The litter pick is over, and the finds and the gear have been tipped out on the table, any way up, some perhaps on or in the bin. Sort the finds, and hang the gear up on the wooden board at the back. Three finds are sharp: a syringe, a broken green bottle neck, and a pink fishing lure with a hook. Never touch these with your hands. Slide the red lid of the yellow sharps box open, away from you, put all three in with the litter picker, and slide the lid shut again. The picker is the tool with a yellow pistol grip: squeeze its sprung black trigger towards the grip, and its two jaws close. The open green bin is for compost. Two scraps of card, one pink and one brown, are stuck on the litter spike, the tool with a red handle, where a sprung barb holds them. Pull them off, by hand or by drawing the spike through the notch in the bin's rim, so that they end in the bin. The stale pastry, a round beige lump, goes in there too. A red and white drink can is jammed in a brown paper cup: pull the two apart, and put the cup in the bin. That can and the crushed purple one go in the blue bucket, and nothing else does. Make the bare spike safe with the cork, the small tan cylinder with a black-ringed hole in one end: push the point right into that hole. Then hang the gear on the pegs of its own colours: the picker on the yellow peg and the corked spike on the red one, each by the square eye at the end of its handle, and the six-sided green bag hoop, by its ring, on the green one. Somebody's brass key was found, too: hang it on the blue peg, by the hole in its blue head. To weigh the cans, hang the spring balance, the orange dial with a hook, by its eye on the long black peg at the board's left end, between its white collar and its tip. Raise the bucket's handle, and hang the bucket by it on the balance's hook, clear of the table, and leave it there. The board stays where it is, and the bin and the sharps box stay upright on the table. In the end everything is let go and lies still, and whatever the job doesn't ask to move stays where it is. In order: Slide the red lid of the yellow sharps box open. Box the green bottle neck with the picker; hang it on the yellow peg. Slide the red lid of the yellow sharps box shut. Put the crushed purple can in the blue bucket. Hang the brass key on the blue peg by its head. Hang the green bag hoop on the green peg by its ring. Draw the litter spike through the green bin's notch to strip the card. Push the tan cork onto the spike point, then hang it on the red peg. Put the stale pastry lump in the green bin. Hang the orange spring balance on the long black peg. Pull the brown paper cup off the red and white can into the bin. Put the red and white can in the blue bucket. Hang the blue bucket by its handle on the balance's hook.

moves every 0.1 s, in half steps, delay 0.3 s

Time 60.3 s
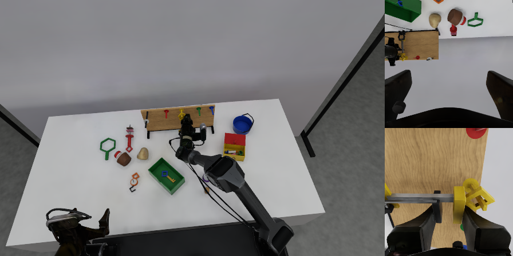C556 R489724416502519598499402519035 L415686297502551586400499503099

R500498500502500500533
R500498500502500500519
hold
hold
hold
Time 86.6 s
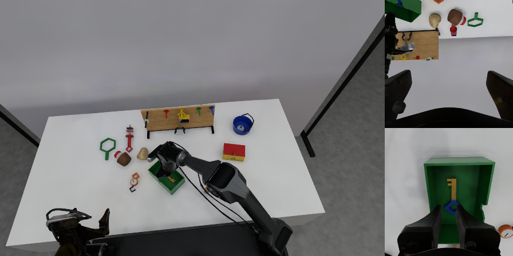C556 R469743353493600507431500427020 L415686297502551586400499503099

R500506500
R500508500
R502508498
R500506498
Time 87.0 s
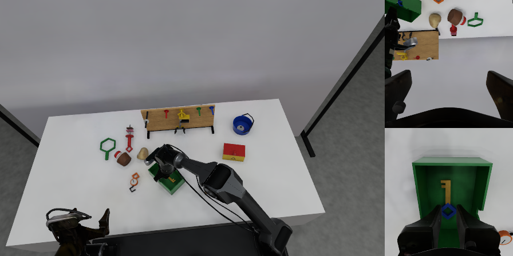C556 R467746352493600506433500426020 L415686297502551586400499503099

R500504498
hold
hold
hold
hold
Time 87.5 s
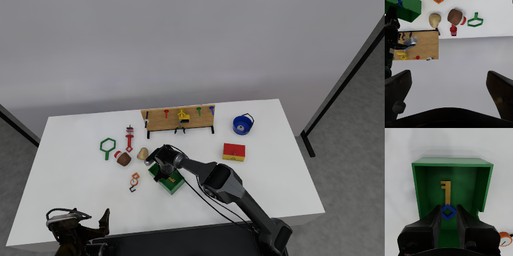C556 R467747352493600506433500425020 L415686297502551586400499503099

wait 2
R502510502
R502520504
R501534506
R503544506
R503546506
R501542506
R501530506
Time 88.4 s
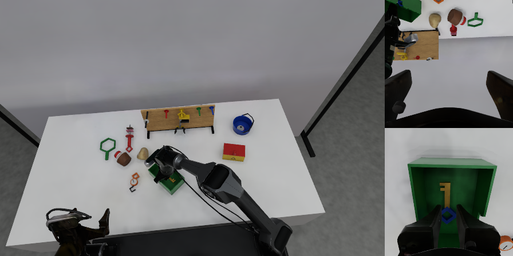C556 R467751352494600506434500425020 L415686297502551586400499503099

R501520506
R499510506
R502504504
R502500504
